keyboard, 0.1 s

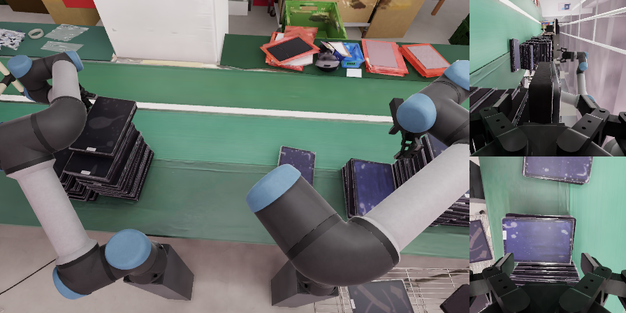R 508 667 475, 0 100 6, 11 -6 99, 85. L -511 742 710, 97 1 -23, 0 -100 -6, 85. Camera 1025, 0 84 54, 100 -1 0

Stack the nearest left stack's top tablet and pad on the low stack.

-
